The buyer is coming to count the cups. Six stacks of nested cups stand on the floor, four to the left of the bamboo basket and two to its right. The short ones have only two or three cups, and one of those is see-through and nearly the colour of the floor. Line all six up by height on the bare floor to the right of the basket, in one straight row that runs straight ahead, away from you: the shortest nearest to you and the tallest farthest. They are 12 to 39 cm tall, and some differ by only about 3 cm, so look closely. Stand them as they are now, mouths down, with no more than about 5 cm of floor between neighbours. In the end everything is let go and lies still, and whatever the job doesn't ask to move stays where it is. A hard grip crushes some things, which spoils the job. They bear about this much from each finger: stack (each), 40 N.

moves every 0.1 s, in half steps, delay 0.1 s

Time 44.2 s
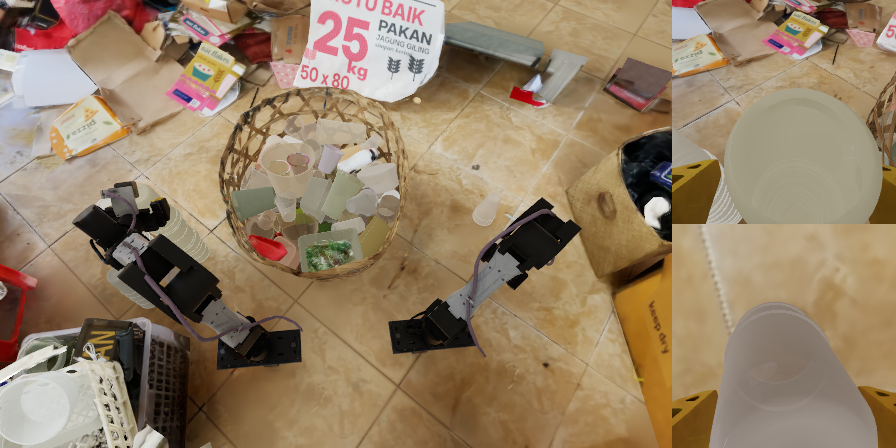C562 R626774356522596519565500424081 L371707377486545588599499516080

R505496507501498498490 L504502505499498497490
R505496507501498498490 L501500503498498499490
R505496507503498499490 L499500502500498500490
R502498505500498500490 L500498500500498500490
R500498504500498500490 L500500500500498500495
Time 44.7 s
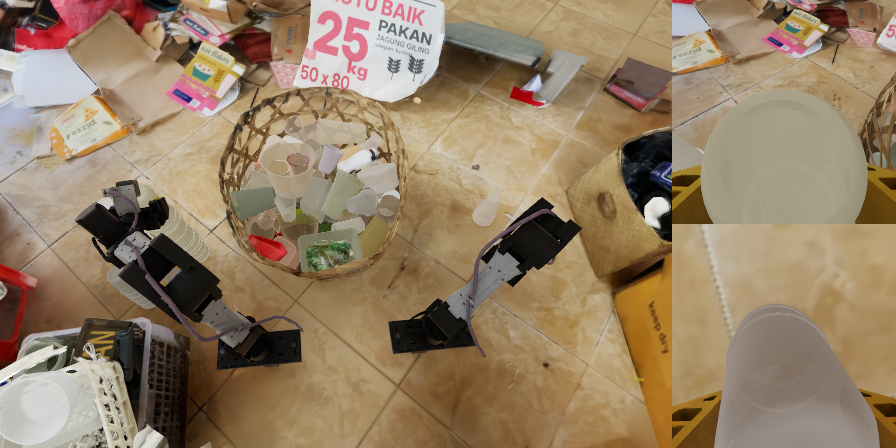C562 R626774356522596519566500425063 L371707378486545588599498517066

R499500502500500500490 L500500500500500500495
R498500499499500502495 L500500500500500500495
R496502498499500502495 L500500500500500500505
R497490501500500500495 L500482500
R499478502500500500505 L500464500
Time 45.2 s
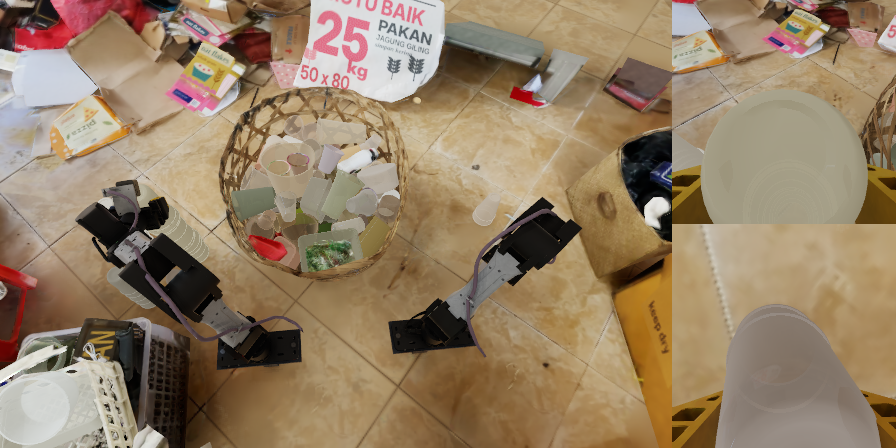C562 R627774356522596519566500425061 L371707378486545588598498517066

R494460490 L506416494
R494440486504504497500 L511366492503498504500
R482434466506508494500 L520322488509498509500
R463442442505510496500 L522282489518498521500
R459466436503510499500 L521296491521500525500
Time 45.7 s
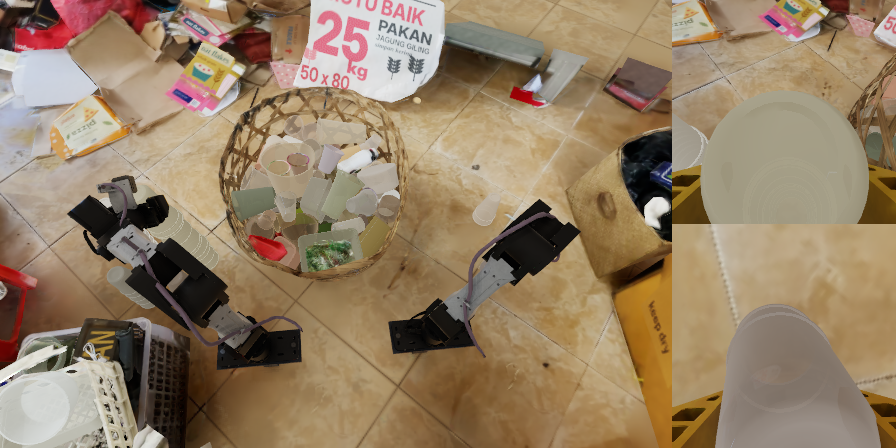C562 R624767353522596519565500424061 L375699374488555583597490521065

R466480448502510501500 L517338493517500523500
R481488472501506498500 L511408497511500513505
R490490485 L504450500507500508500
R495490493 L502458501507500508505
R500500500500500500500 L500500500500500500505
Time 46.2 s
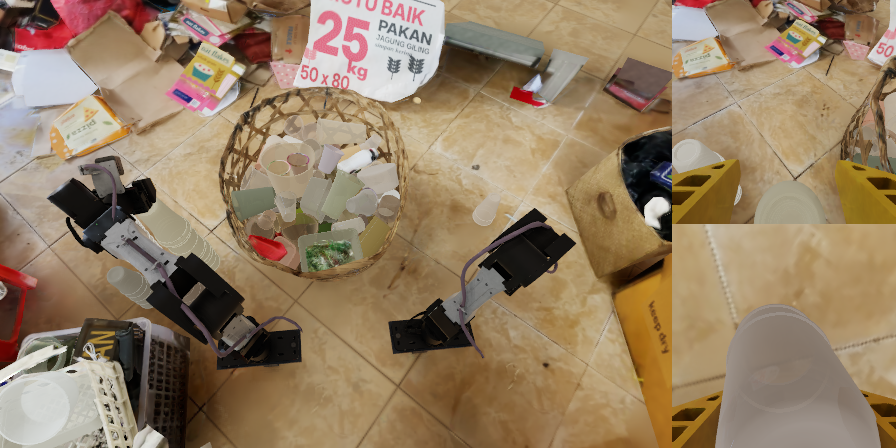C562 R619764346522596517563500422061 L377680373483549586598495522056

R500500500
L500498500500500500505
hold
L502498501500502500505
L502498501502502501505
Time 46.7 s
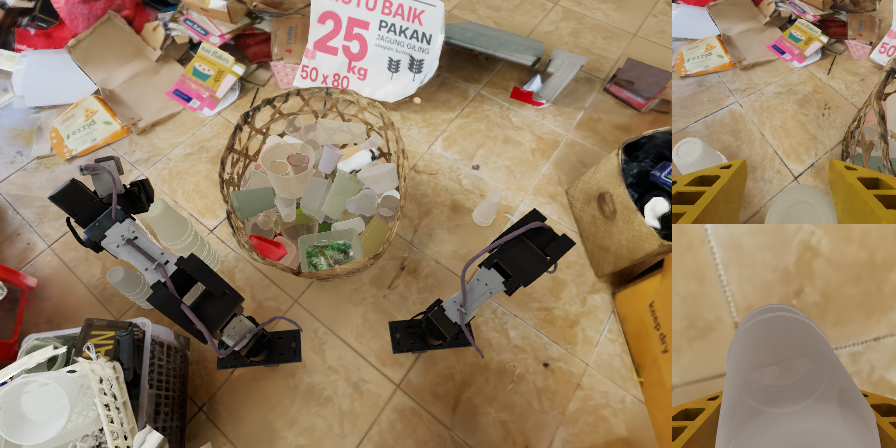C562 R619764346522596517563500422061 L377680373483549585597495523048

L504496502502502501505
L502498501502502501505
L502496501502502501505
L502498501502502501505
L502496501502502501505
